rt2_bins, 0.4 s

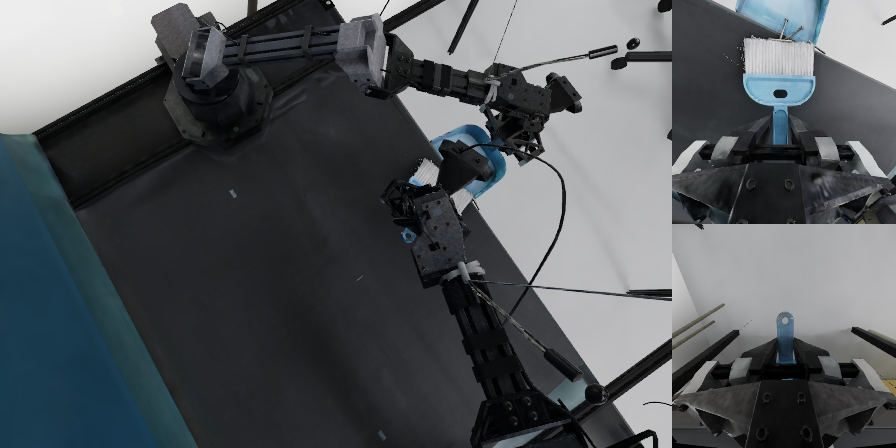R -482 -85 -49, -12 -1 -99, 0 100 -1, 22. L -197 -27 74, -18 -3 -98, -35 94 4, 24. Camera 11 9 792, -10 -15 -98, -85 53 0

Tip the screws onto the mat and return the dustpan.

0 128 128 128 128 128 128 255 89 111 127 128 124 128 255
